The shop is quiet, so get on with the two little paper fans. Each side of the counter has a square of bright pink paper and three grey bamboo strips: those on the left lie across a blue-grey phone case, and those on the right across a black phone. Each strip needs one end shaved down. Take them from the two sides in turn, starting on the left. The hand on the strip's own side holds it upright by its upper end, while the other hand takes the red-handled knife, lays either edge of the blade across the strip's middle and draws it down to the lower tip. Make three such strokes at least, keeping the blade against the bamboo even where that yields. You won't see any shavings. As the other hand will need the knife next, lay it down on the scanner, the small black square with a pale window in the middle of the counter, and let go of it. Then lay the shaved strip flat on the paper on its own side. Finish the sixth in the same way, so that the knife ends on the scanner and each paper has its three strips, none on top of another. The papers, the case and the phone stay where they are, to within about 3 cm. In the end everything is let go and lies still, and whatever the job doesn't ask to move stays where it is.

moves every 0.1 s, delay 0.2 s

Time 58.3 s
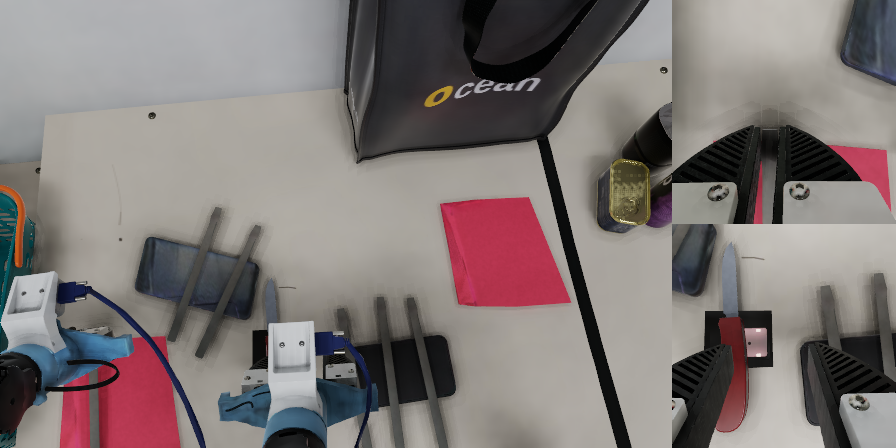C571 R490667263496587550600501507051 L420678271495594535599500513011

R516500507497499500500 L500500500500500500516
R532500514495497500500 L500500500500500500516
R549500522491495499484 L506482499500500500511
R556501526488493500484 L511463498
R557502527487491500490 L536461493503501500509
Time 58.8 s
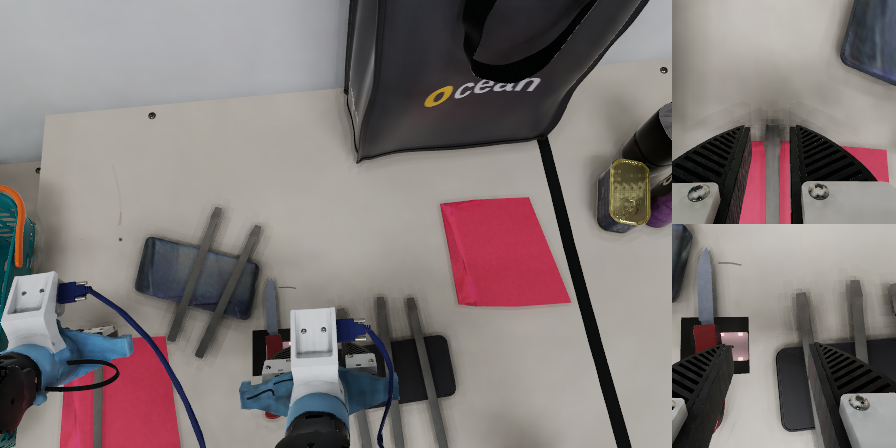C571 R501667268498589545600499507045 L420677270495594534599501513026

R556504526487490500500 L558466490506502500509
R546508522490491501500 L572480485508502499520
R537512519492492501500 L575488483508501499516
R518509512497495502500 L576493482509500499511
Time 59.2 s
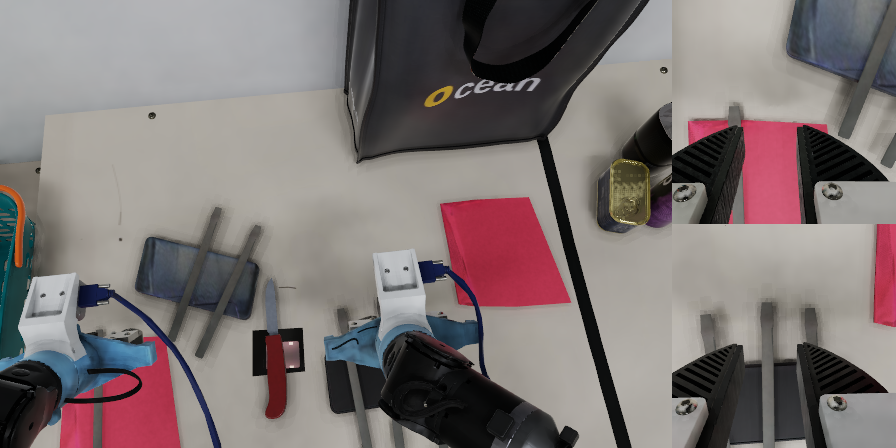C571 R524668277497596528599498515035 L440667267496592539600501508044

R504504508500497503500 L576496482509499499500
R496501505501498503500 L576499484509499499500
R494500504501499503500 L576500486509499499500
R494500504 L567502489507499499500
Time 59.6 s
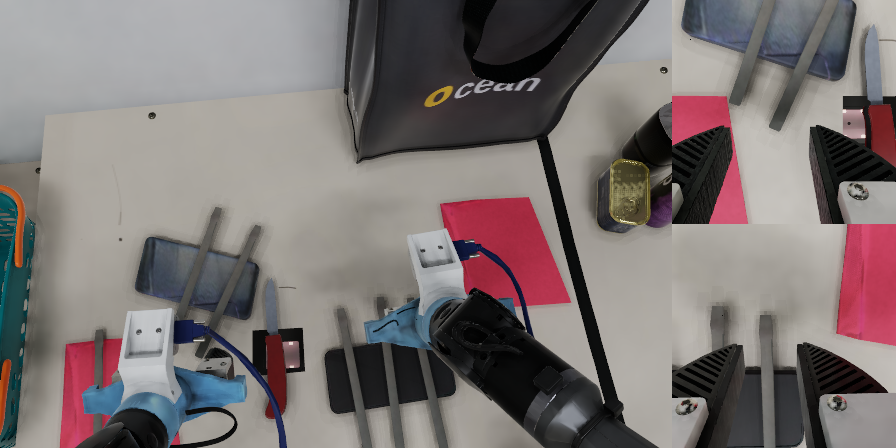C571 R528670278496597525598500518035 L466667261497588547600501505051

R494500504 L557504490506499499500
R496500504 L533502495504498499500
R497500502 L515499498503498499500
L504496501
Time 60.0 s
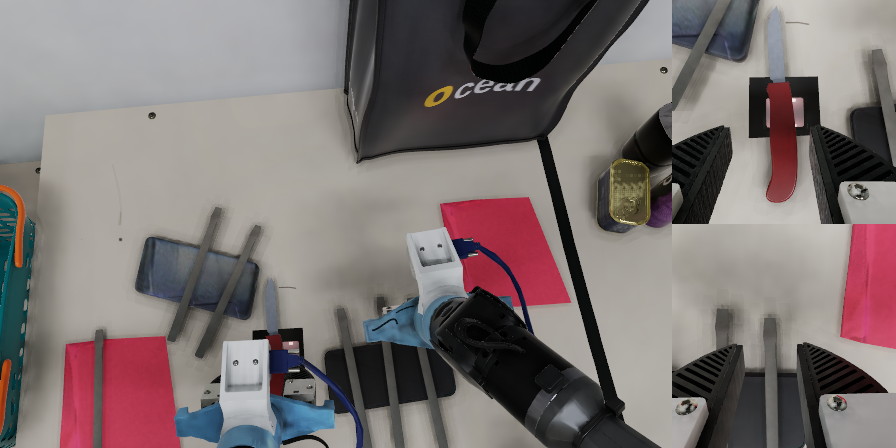C571 R527670279494596526598501518035 L483669258498586551600500504051

L501495503
L501496502
L502496502
L502496501
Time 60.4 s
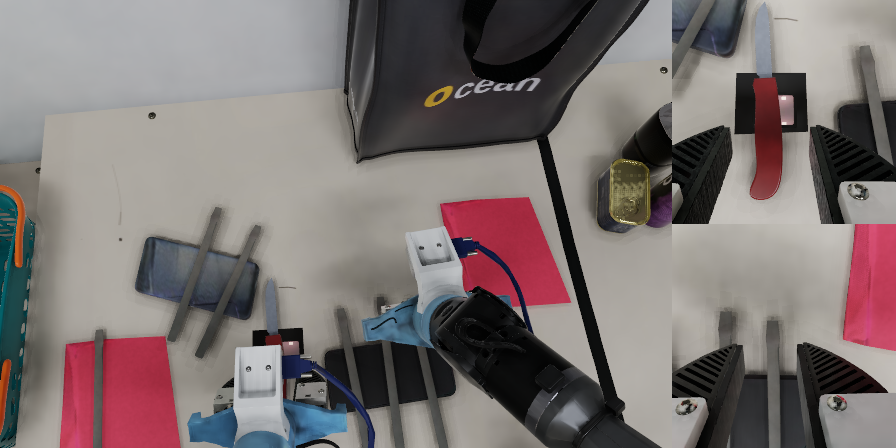C571 R527670279494596526598502518035 L483669258497586552600500505051

L501497501
hold
hold
hold
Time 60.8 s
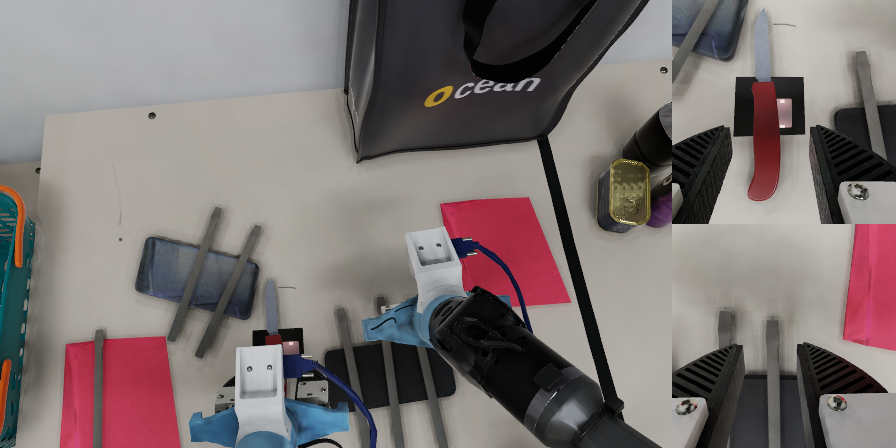C571 R527670279494596526598501518035 L483669258497585553600500505051

R500511506501500500495 L497513500
R500522511501500500495 L493526500
R501526509500500500494 L494532499499501500495
R504525505 L496531499499501500495
R504518502 L499522499
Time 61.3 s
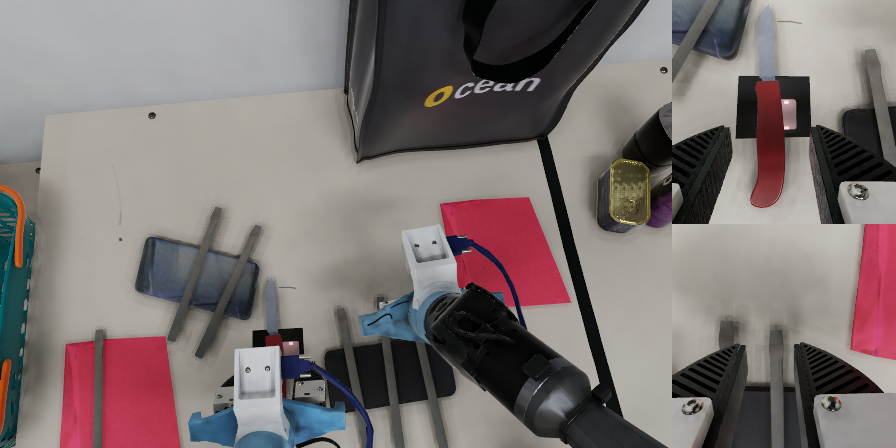C571 R526675282493596526598503518029 L482674258497585553600501505050

R504513500 L498516500
R504508500 L497510500499500500492
R505505499 L497508499499500500492
R505504499501500498492 L497506499499500500488
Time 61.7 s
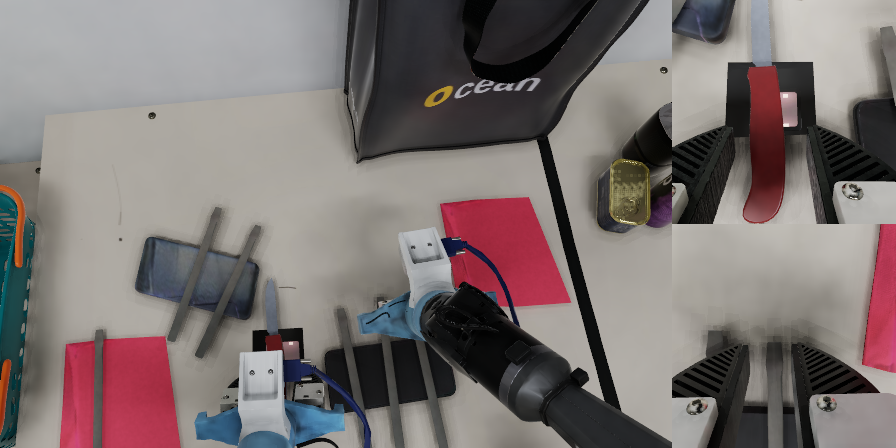C571 R526680282492596526598503518028 L483679258498585553600500504044

R505503499500500498492 L497505499499500500492
R504503499 L497505499
R503502498 L497505498
R503502499 L497504499
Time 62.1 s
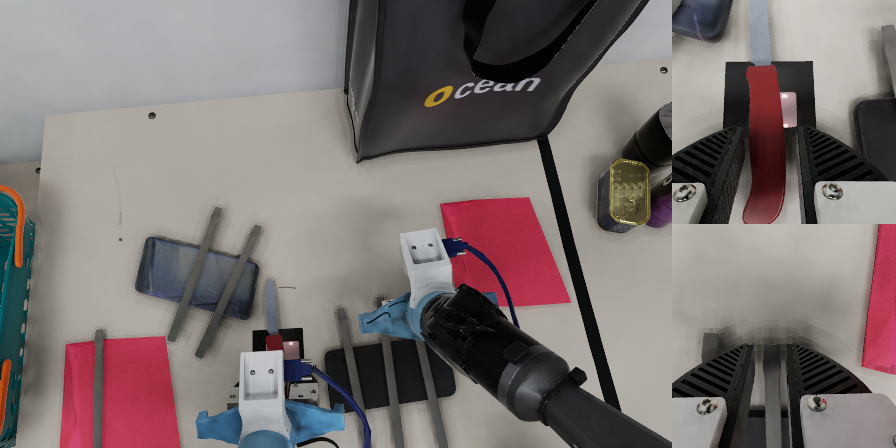C571 R526680282493596526598502518020 L482680258498585553600500504033

R503501499 L498502499
R502501499500500499487 L499501500499500500467
R501501499500500500487 L499501500499500500467
R501500499500500500494 L498501499499500501475
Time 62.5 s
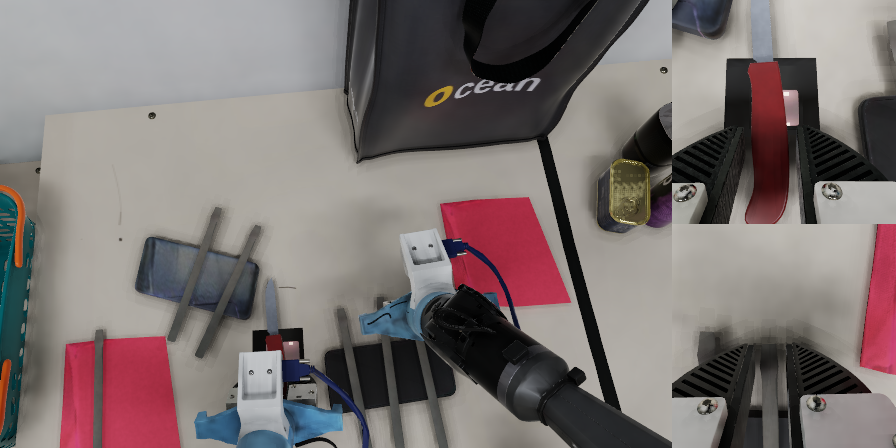C571 R527680282494596526598501518012 L482680258498585553600499504026

L498501499500500500475
L499501499500500500475
hold
R500500499500501500504
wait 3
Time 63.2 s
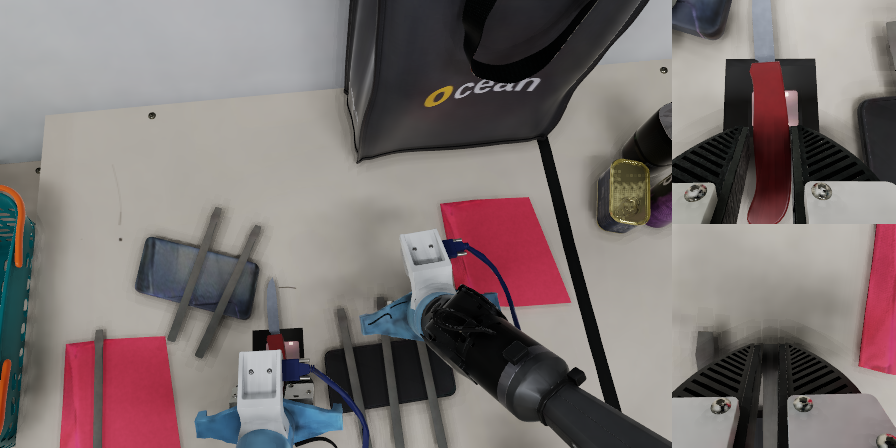C571 R527680282494596526598501517011 L482680258498585553600499504026

hold
R497483503503498502500 L498482500
R493466507506496504500 L498464500500502501490
R482446515512492509500 L491451507500510501490
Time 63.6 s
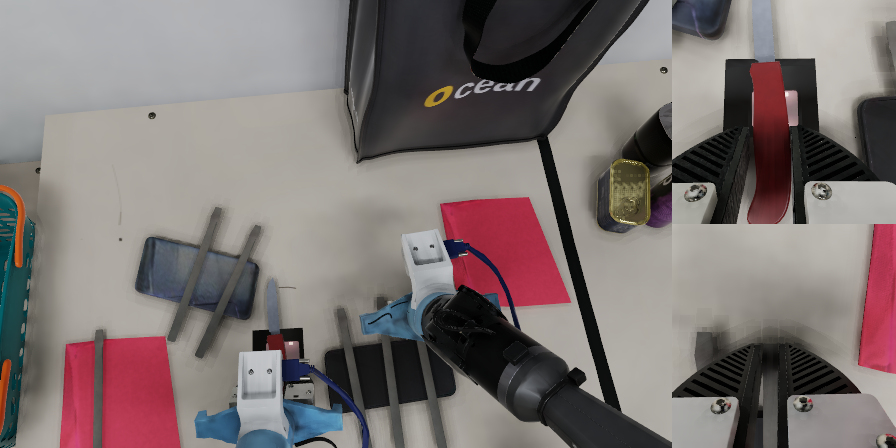C571 R527679282493596528598502518011 L481679258498585552600500503026

R472433523518490514500 L486444514501518499490
R465426528524488518500 L484443519502524499490
R462424531527487519500 L485446518502527499490
R459423533532487520500 L491447513502527499490
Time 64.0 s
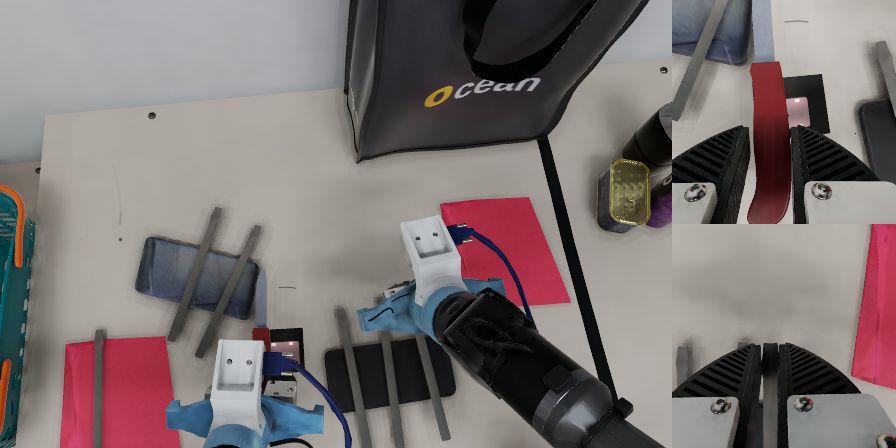C571 R519660288477587543595510531011 L474664261505586550599503486026

R457423534535487521500 L497444512503528497490
R459427533537488522500 L501439511504528497490
R462433530538488521500 L501436511504529497490
R466440527538488521500 L508436515503530498490
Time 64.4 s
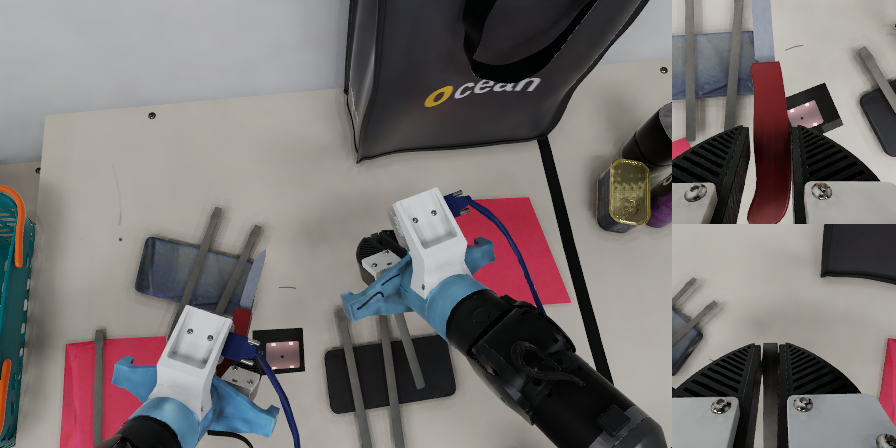C571 R507639298452559565586515549011 L470650264519587545591501458026

R470444525538488521500 L515437521503532498490
R473453522537488520500 L530451529503526497490
R476460519537490519500 L539468536503519498490
R482469514533493516500 L541482536502511498490
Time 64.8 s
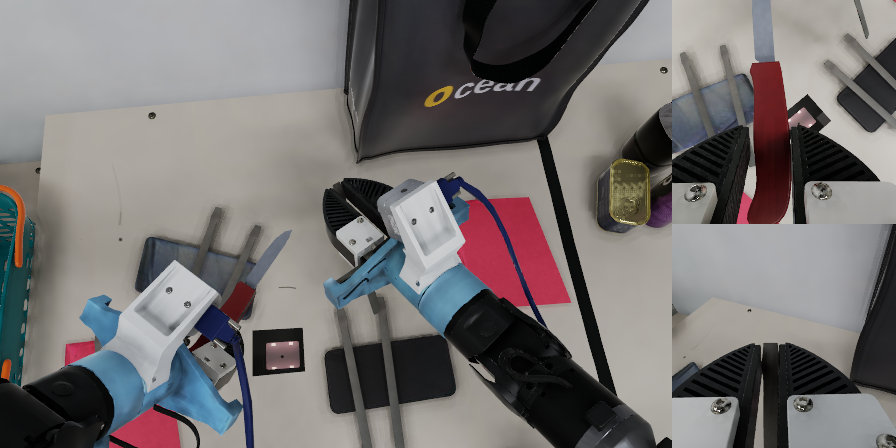C571 R497625306434519573575511565011 L474635272533587537574500433026

R488475511529496514500 L538487534502505498490
R495480507519499509500 L527488521503503498490
R501485506511501506500 L517487510503502497490
R503488505505502504500 L509487504503501497490
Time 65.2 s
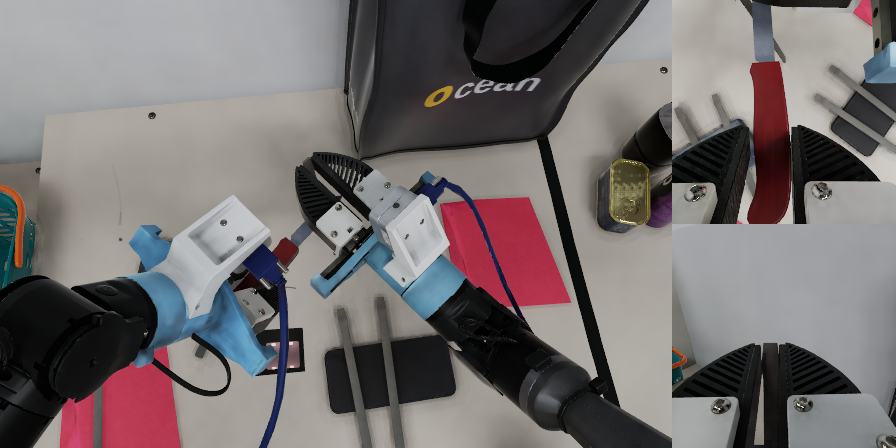C571 R492620308428492569569501572011 L483635282535587534570500428026

R504492505503503503500 L507486504503500497490
R504493506502503502500 L507486504503500497490
R503494505502502502500 L507486504503500497490
R501495503 L506488502503501498490
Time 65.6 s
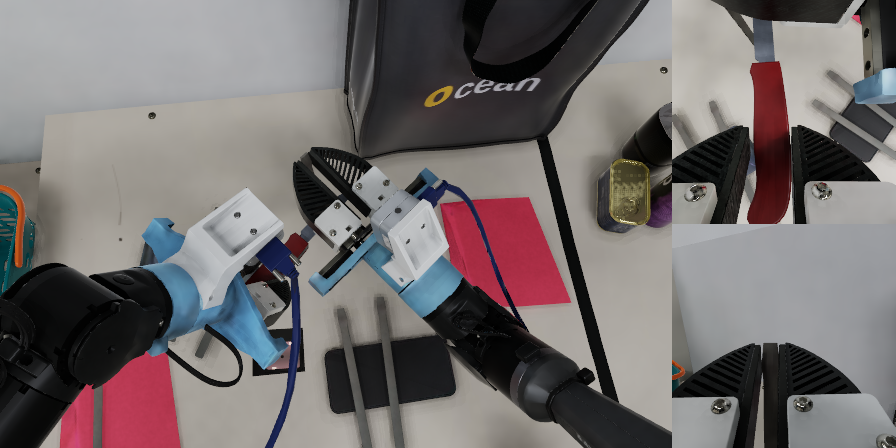C571 R492619308430489570570501571011 L484634282535587534570500428026

R500495502 L504493501
R500495502 L502496500
R500496502 L501498500
R500498501 L501498500
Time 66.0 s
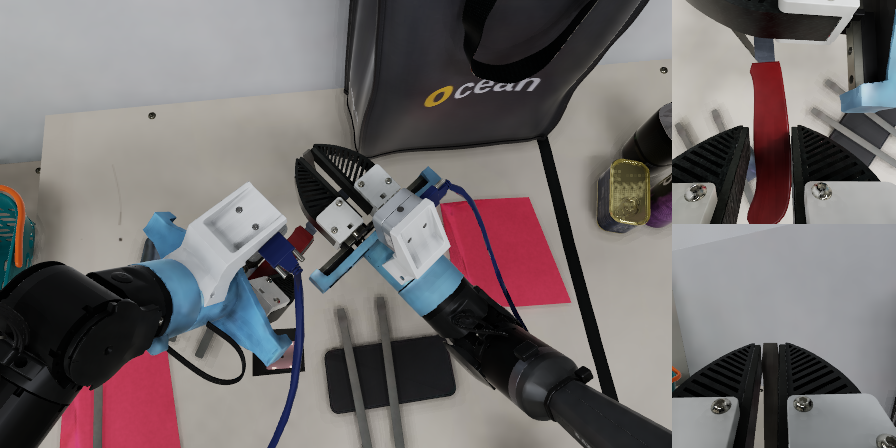C571 R492618309430488571571501570011 L485632283537586536569500428026

hold
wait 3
L492501508
L484502516
L484520516
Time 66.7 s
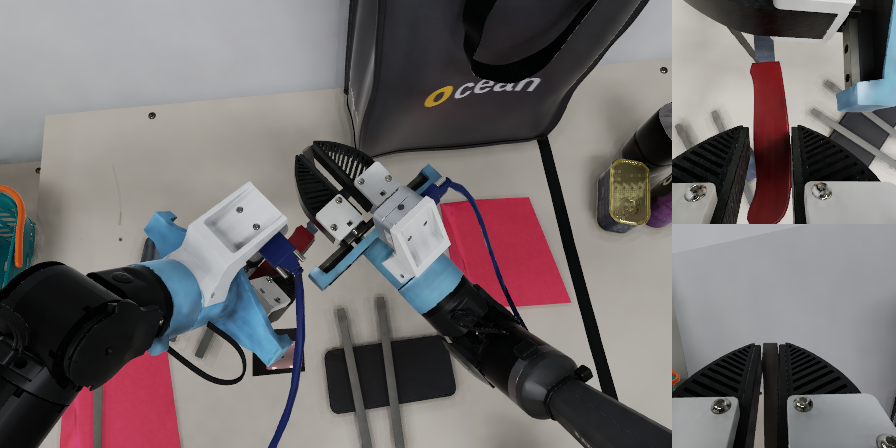C571 R492618309430487571571501570011 L485632283537586536569500428026

L488540512
L492556508
L494562506
L492562507
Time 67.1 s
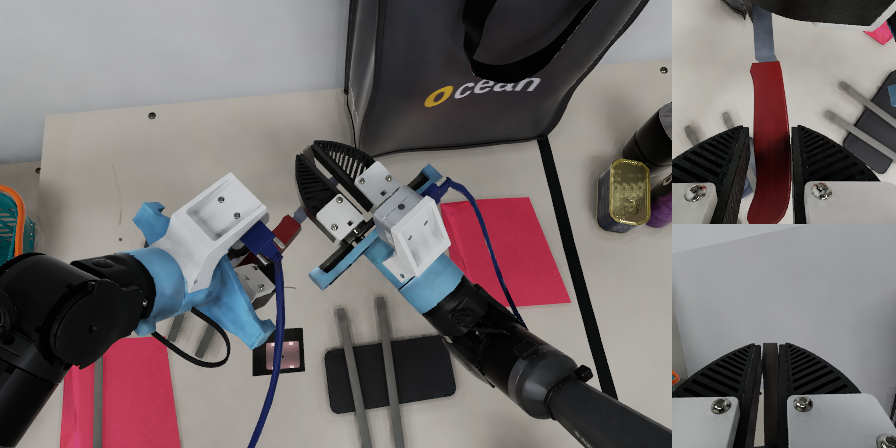C571 R492618309430487571571501570011 L482642286538585536569500427026

L490560509
L488561510
L488561511
L498542499
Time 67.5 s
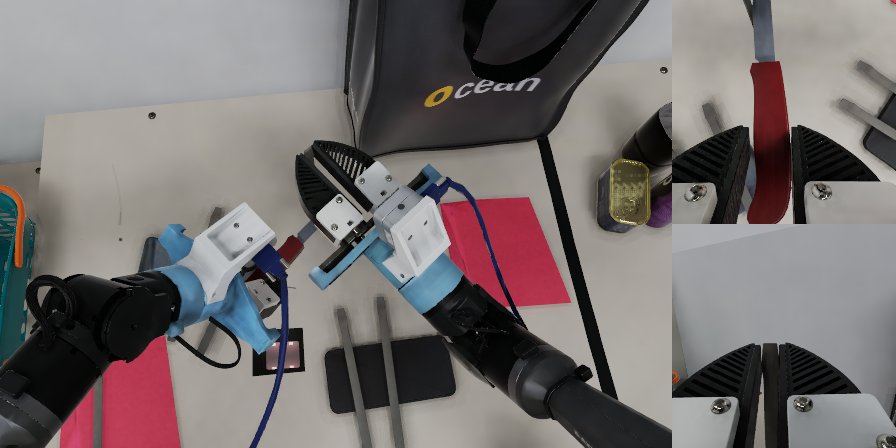C571 R492618309430487571571501570011 L480659288539585535568499427026

L508522488
L509477487
L507442489
L500417495
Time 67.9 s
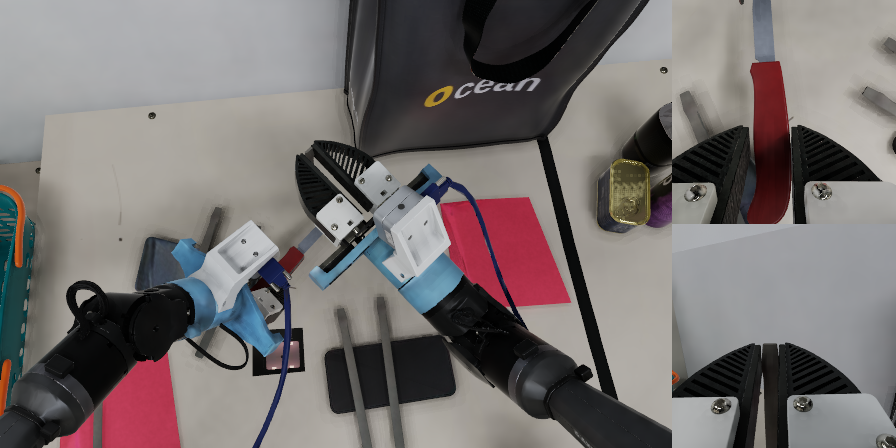C571 R493618309430487571571501570011 L482665286539585535569499427026

L496408497
L490429500
L485452503497499502490
L483497506497499502490
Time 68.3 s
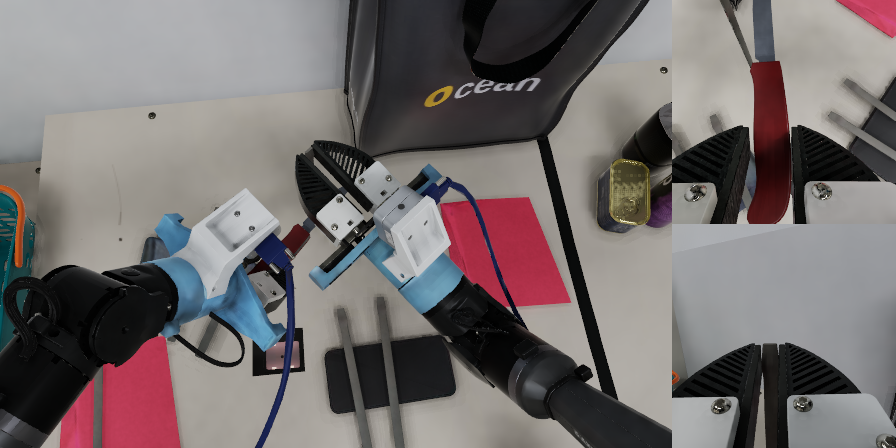C571 R493618309430487571571501570011 L483638288540584538569500427026

L481531508497499503490
L483554510497500502490
L485561511
L484561514
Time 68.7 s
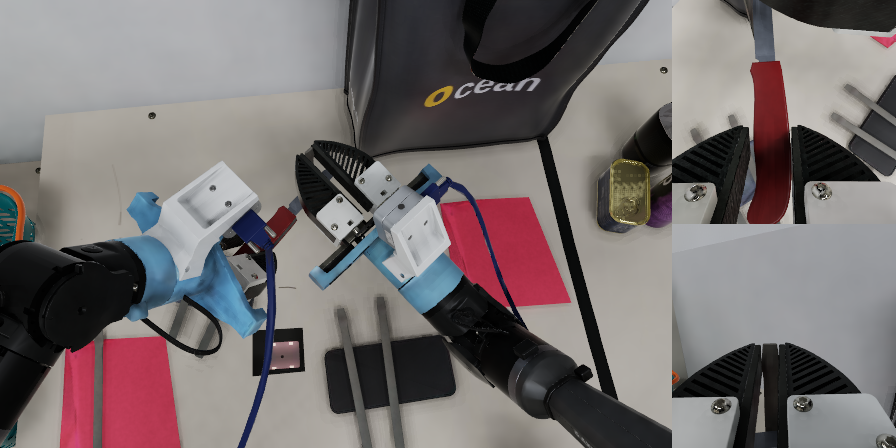C571 R493618309430487571571501570011 L479639289539585536569500427026

L483559516
L482558517
L481558518
L480544518
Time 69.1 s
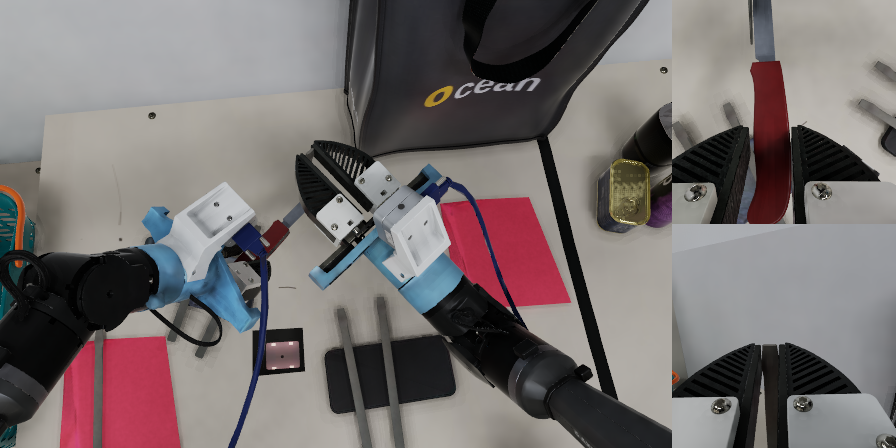C571 R493618309430487571571501570011 L474660294539585535568498427026

L479530518
L481509516
L484496513
L496463502
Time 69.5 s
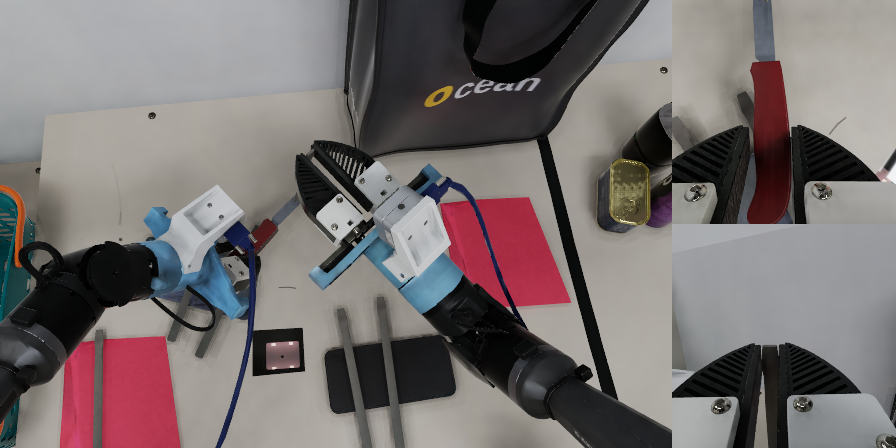C571 R493618309430487571571501570011 L469669299539585535569498428026

L505438490
L511420480
L515413476
L516434473
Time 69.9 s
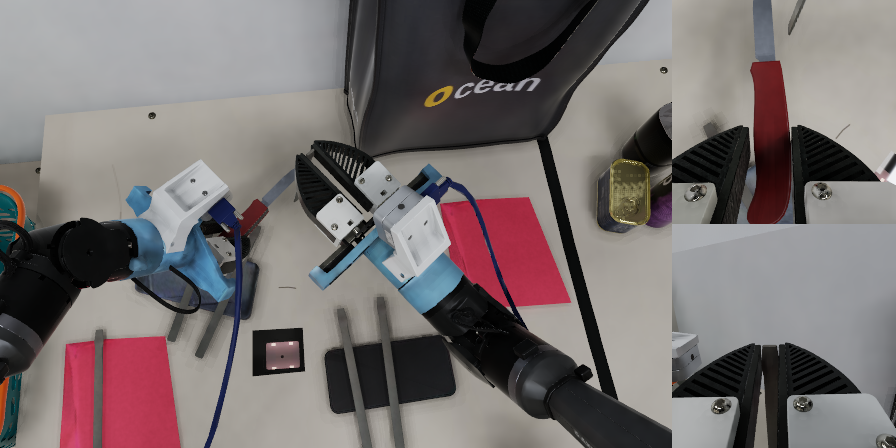C571 R493618309430487571571501570011 L470652300540584536569499428026

L515456472497499502490
L507500481497499503490
L500532490497499503490
L498552494498501502490
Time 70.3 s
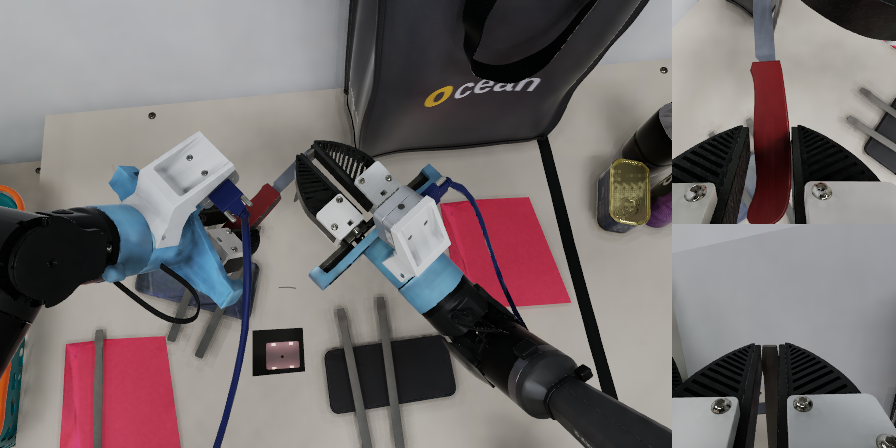C571 R493618309430487571571501570011 L476633294539584537570499429026

L498561495
L501561495
L502562496
L503562495
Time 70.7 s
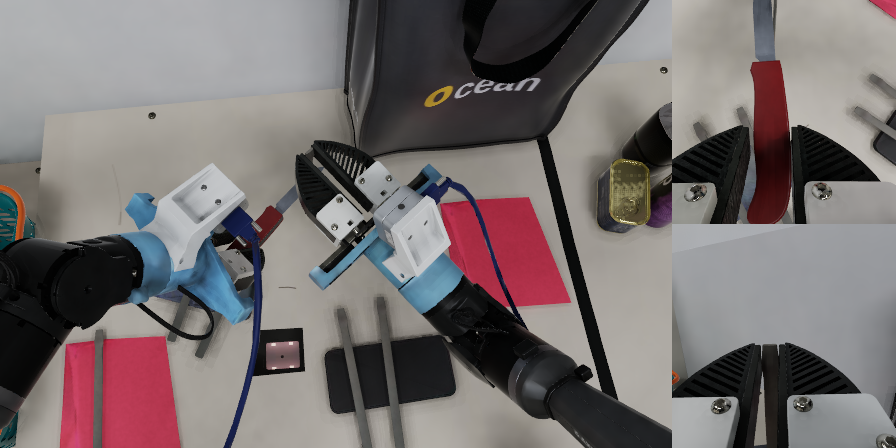C571 R493618309430487571571501570011 L475649293538585537570499429026

L504562494
L495542504
L485522513
L488477510
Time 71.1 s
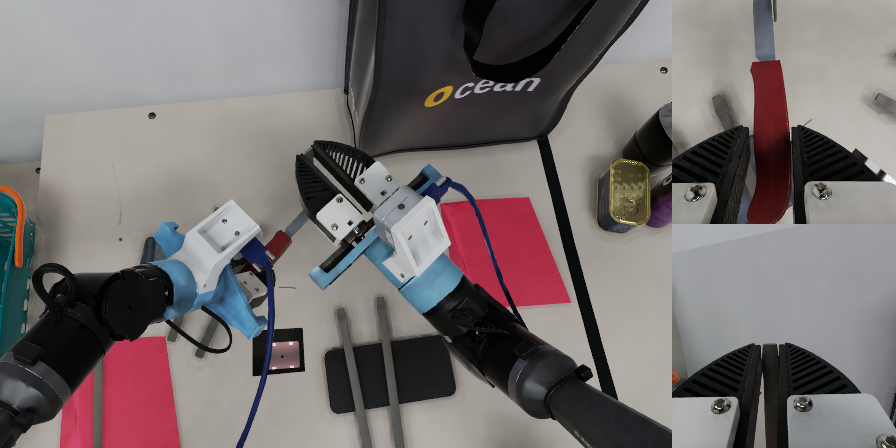C571 R493618309430487571571501570011 L476668292539585535569499428026

L493441504
L500418495
L502410489
L506431483
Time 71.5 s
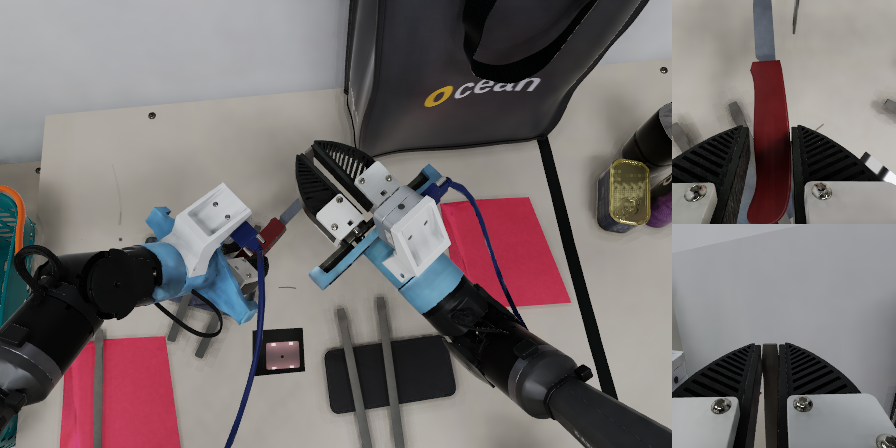C571 R493618309430487571571501570011 L474653296539584537569499428026

L508452479497499502490
L506497481497499503490
L504530485497499503490
L505551487498501502490
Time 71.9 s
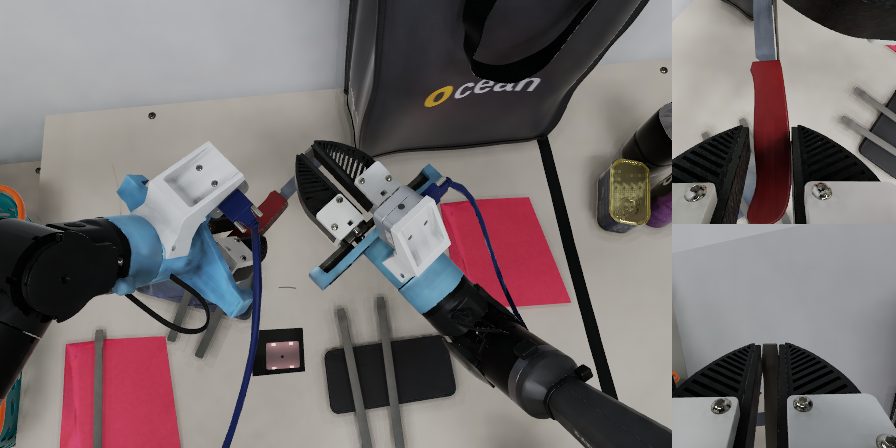C571 R493618309430487571571501570011 L478633292539584538570499429026

L506559487498502502490
L507559487
L509557489
L511558489
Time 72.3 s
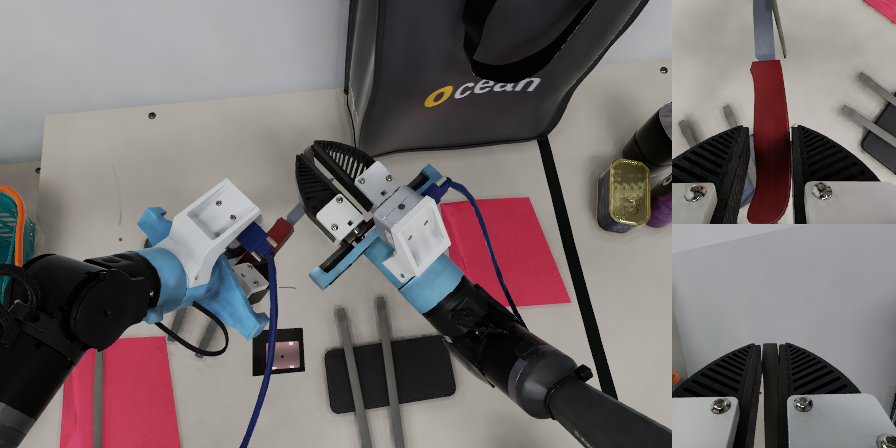C571 R493618309430487571571501570011 L479649288537585537570500429026

L511560488
L507541491
L503523494
L500509498
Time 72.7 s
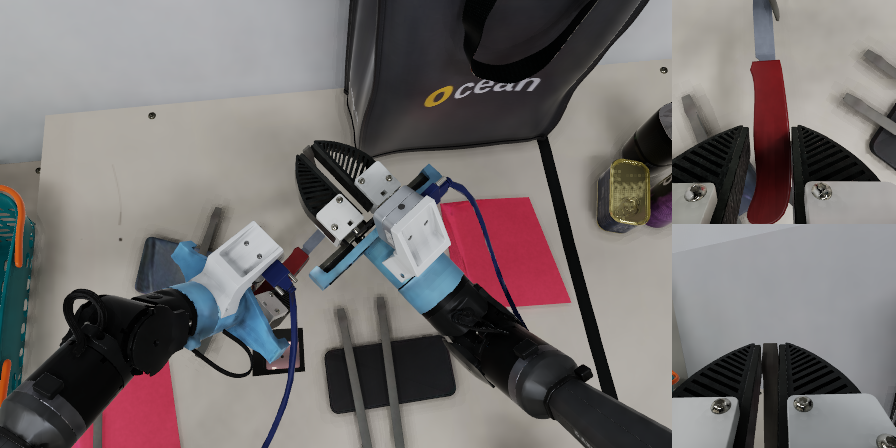C571 R493618309430487571571501570011 L483667284538585536570499428026

L499505499
L498506498
L498506497
L498505497
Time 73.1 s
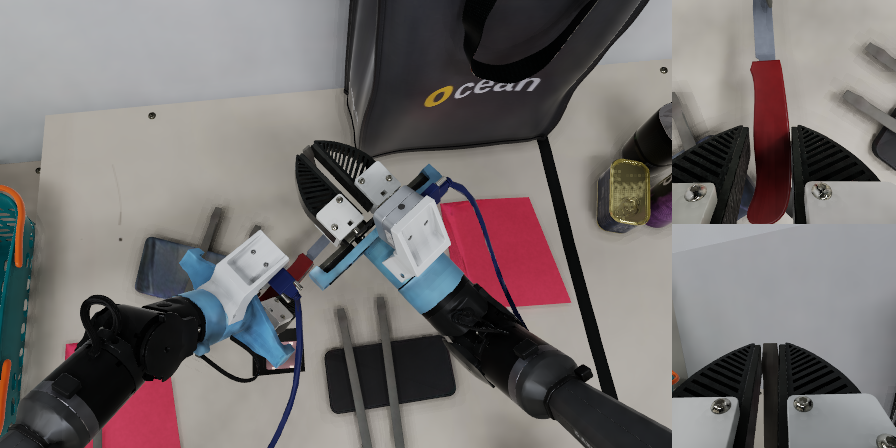C571 R493618309430487571571501570011 L483667285538585537569500428026

L499505498
L499503499
hold
hold
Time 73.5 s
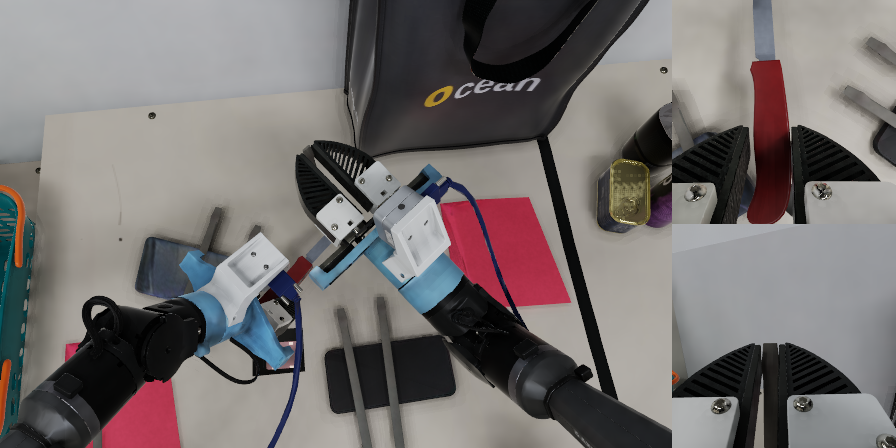C571 R493618309430487571571501570011 L483669284538586536569500428026

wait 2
R508500503497504496500 L498507491500497500490
R517500506494507493500 L497514481500493500490
R530503508489512488500 L497512478500488499490
R539507510486515485500 L499503482501485499490
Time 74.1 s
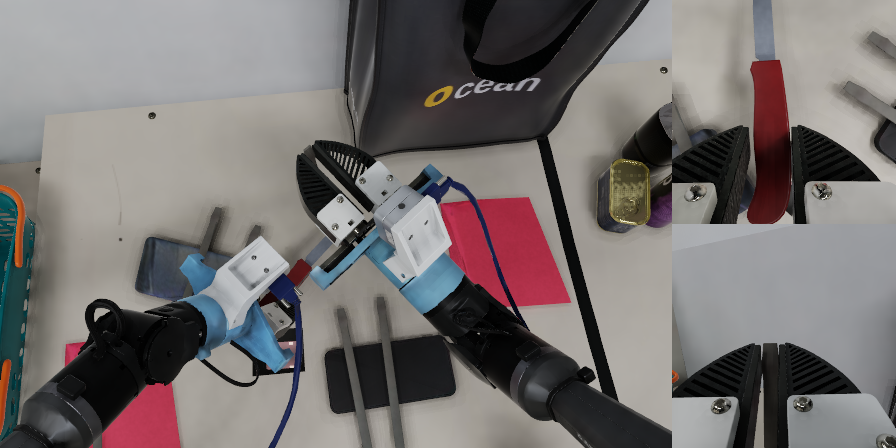C571 R495617310433493573574500568011 L482673280536586536573499431026

R548513509483517483500 L500496488502484499490
R553517508481517483500 L501493490502484499490
R556521505478517484500 L500494490502484499490
R557524503477516484500 L499495489502483499490
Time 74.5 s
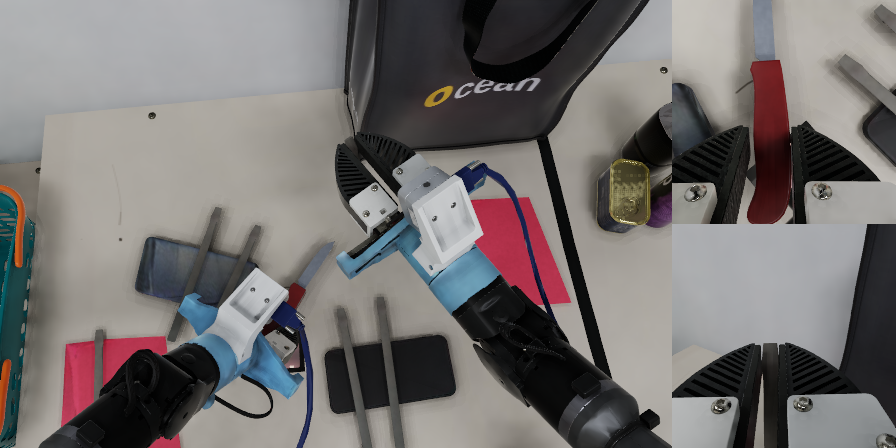C571 R510620313448517584584496554011 L482674274528586542583500445026

R556529502475515486500 L498495485501480499490
R555532501475514487500 L497496482501477500490
R552536502475514488500 L496496478501471500490
R551537502475514489500 L495497475501467500490
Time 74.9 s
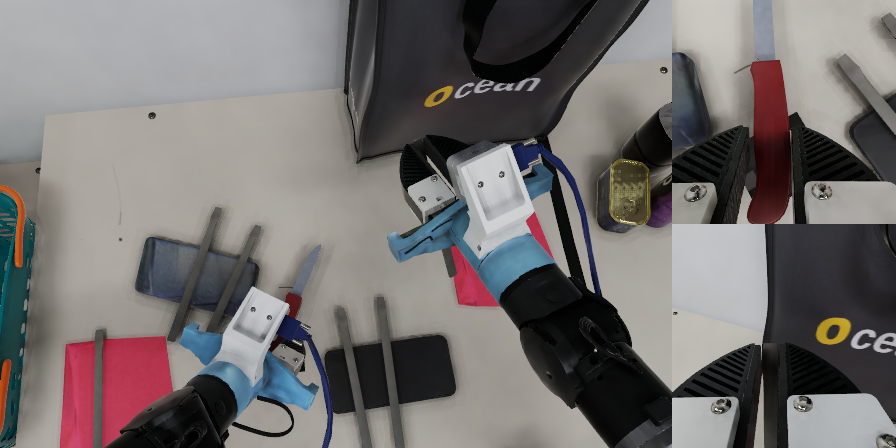C571 R526627315465542583591495541011 L483674269520586547592500461026

R549541504475514490500 L494501477502467500490
R547547505475512491500 L495504481502468500490
R544550506475511493500 L496509490502478501490
R541551506476509494500 L496512497503487501490
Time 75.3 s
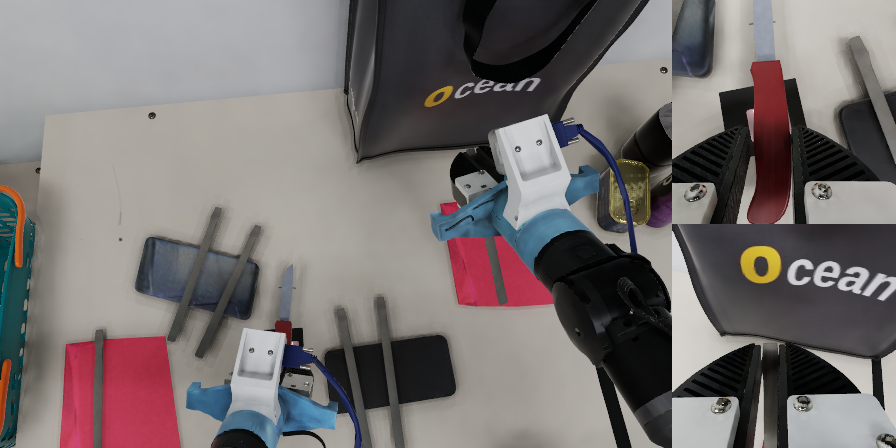C571 R543637317483566574596494527011 L483675260504586550600499494026

R536551505476508497500 L496510502503494501490
R534552505477507498500 L497507504503497501490
R531553504478506500500 L497504504
R529553502479505501500 L498501504
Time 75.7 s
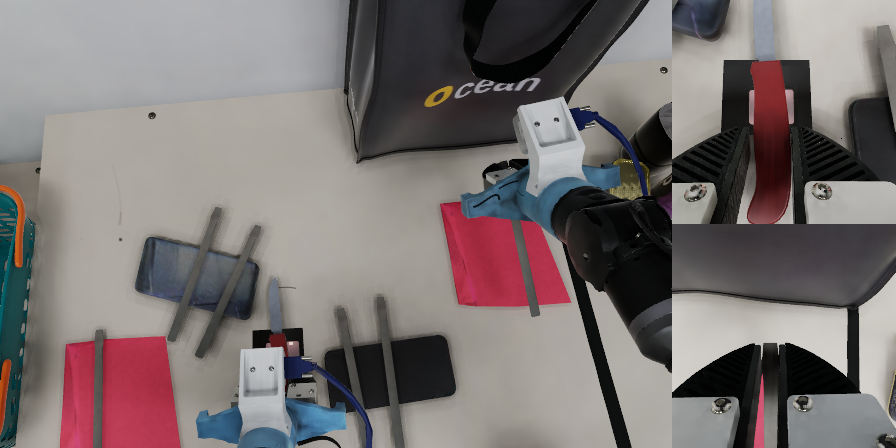C571 R557655321495584554598495518011 L483679258498586551600499506026

R524549500482504502500 L497499503502500502527
R520544498484503502500 L497499503502500502527
R513536497488502502500 L497486503502500502521
R509530496491501502500 L497473504502500502505
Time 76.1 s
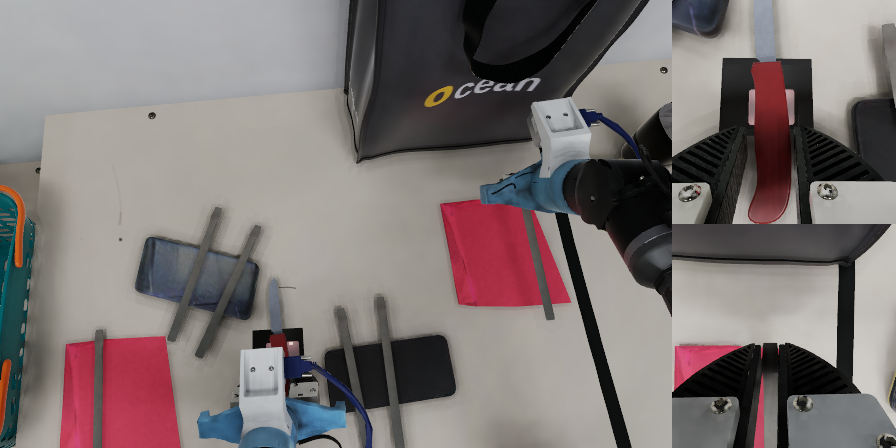C571 R565669323496592540599498514011 L483680258498586551600498506047

R505523495494500501500 L494461510501501502500
R502519495496500501500 L492454515500502501500
R501514496 L487467524
R500512497 L482481531499501501500
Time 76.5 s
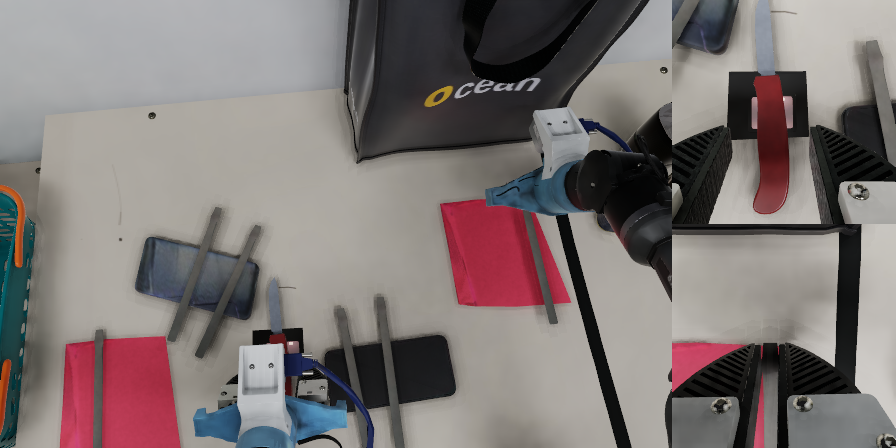C571 R567676322496594533599500513011 L483671260499586552600499503051

R501510496 L486492523
R500509496 L493494512
R500508496 L501494505
R500507496 L502494503
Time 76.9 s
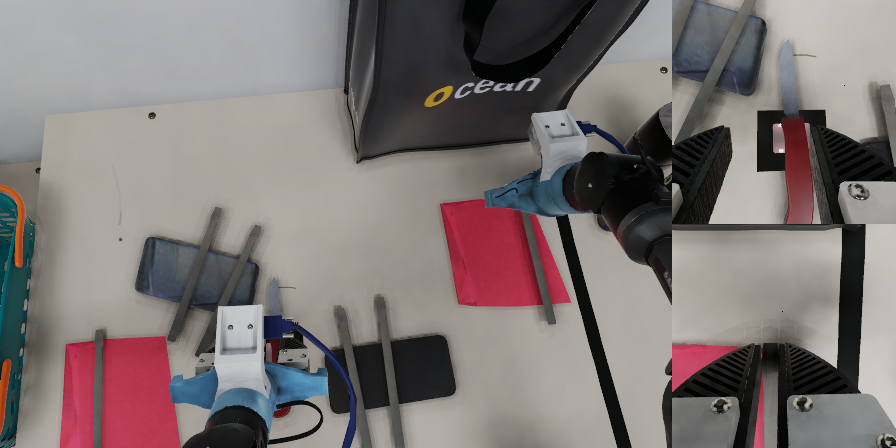C571 R567677323495594534599500513011 L477667267497587550600502503051

R500507495 L502494503
R500506496 L502494503
R500505496 L501494502
R500503498 L500496502
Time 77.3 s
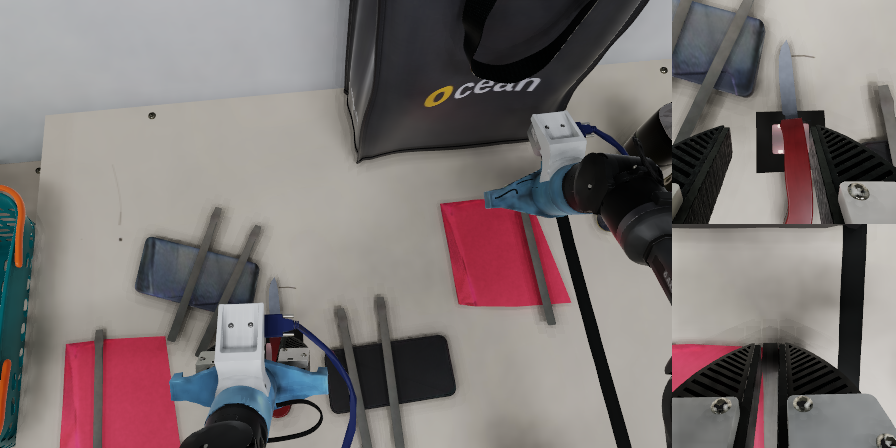C571 R567678322495594533599501513011 L478667267497586550600501503051

R500502499 L499498501
hold
hold
hold
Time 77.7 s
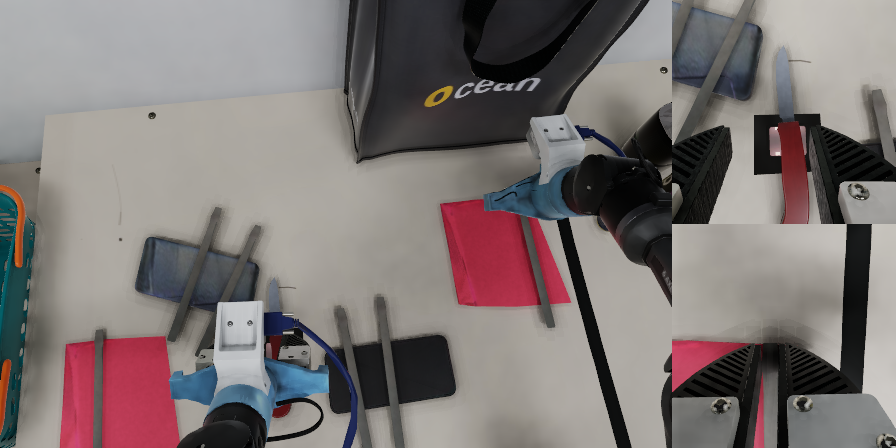C571 R567679322495595532599501513011 L478666268498586551600500503051

hold
R500500500500500500516 L493500515498501501500
R500500500499500500516 L486500530496504501500
R499485487500500500511 L480501545494508502491
R497471473 L478504552491511502491
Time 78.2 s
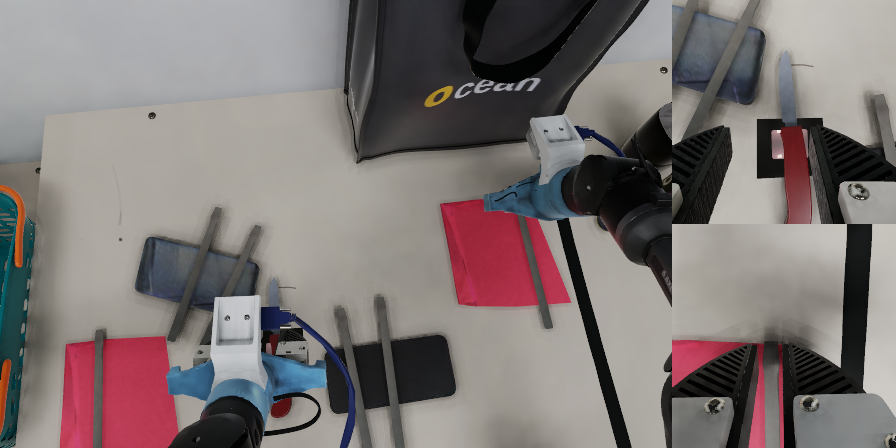C571 R567679322495595532599501513024 L476665272498587549600500503051

R478467458 L477506557489513503486
R459470450501501500500 L476506560488515503490
R441481448503501500509 L475508560488515503495
R435489449503502500509 L473511558487515503500
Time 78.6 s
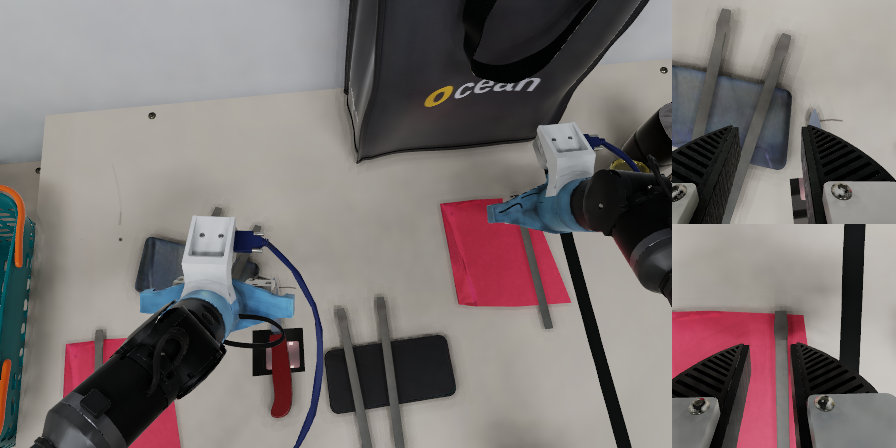C571 R559670309494594534599502512028 L466665295503592538599501489035

R434493455505502501515 L477515548489512502500
R434493460507503501511 L481518539491510501500
R433493462508503501512 L489515521494506501500
R433493462508504501507 L497511507496503501500
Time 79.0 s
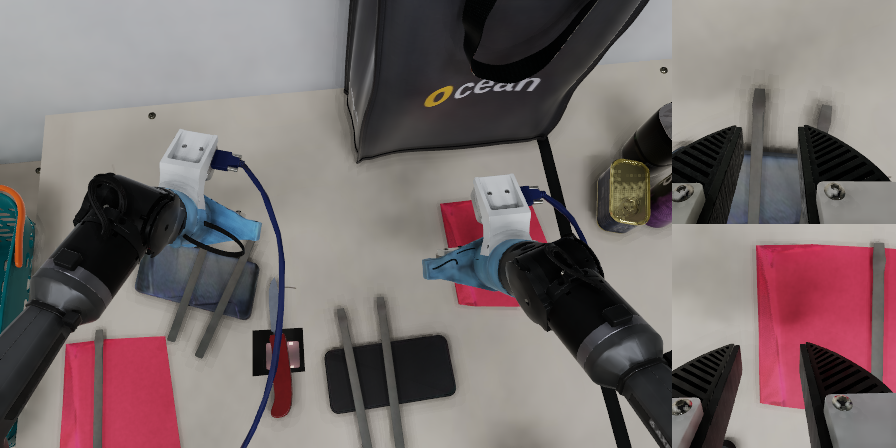C571 R536668292495593537599501511045 L457668312505596528597501477035

R435495461507504501505 L501507499497501500500
R437496460506504500500 L503506498
R438498460506504499500 L503506498
R437498461507504499500 L503506498
